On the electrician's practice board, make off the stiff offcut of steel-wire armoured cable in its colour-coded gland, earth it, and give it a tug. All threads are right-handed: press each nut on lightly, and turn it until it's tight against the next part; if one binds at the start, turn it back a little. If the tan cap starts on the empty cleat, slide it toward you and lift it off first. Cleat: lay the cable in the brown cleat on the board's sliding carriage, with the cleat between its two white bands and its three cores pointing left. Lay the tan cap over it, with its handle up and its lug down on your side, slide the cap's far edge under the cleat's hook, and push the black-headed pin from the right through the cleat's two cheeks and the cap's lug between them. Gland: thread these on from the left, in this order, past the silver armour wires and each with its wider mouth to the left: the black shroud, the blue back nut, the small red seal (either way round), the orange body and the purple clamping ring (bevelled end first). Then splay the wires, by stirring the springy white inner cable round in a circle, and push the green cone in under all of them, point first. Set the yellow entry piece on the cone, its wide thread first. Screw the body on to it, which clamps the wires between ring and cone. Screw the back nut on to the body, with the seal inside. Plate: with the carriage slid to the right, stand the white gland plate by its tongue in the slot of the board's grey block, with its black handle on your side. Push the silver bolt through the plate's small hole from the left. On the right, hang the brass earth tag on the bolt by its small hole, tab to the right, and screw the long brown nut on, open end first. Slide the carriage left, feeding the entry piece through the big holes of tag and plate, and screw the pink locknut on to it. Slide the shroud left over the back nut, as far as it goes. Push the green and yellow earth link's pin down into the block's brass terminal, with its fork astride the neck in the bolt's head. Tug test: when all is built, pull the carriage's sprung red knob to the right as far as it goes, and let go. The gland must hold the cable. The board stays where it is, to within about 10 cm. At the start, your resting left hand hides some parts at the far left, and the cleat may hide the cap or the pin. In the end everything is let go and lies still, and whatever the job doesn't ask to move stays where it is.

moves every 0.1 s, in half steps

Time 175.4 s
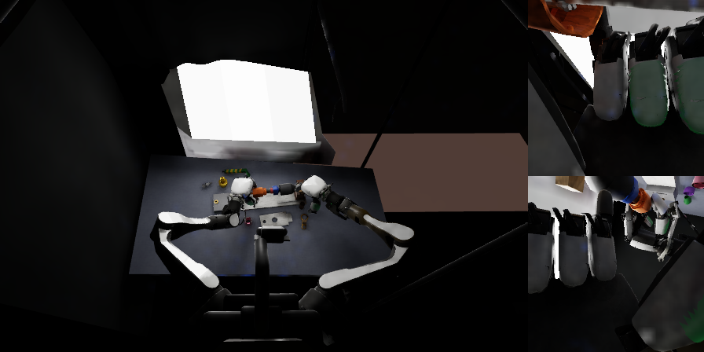C557 R547795407444582489548521415092 L492804420583547530487465593044

L527500502
L528498501
L522498498
L518500501
L518500501
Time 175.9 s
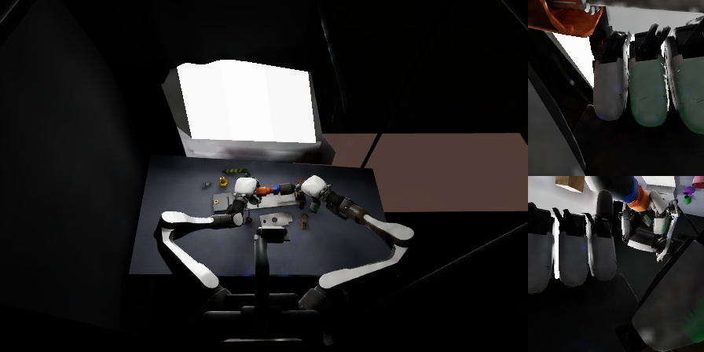C557 R547795407444582489548521415092 L496804421583547530486465593044

L516498501
L516498501
L516500501
L513500500
L509500498
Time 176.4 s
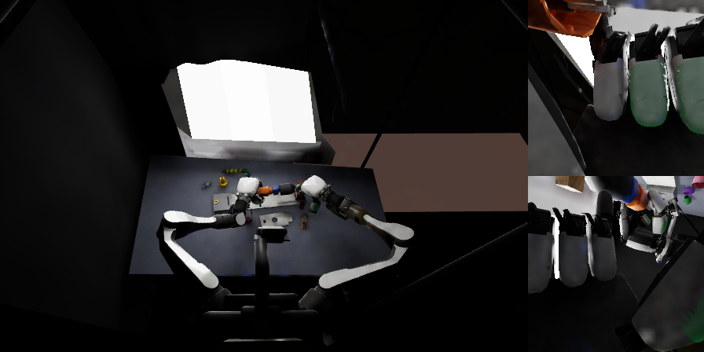C557 R547795407444582489548521415092 L499804421583547530486465593044

hold
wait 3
L504498499
L508498501
L511498501
L513500500
